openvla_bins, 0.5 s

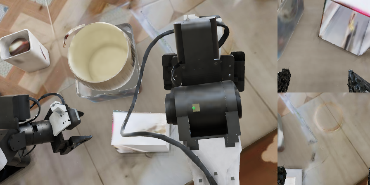R 126 -54 593, 21 -30 93, 98 0 -22, 93. L -152 92 833, 80 -7 60, 38 83 -41, 72. Camera 861, -20 -29 -93

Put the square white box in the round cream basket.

128 128 128 128 128 128 255 139 139 126 139 140 149 196
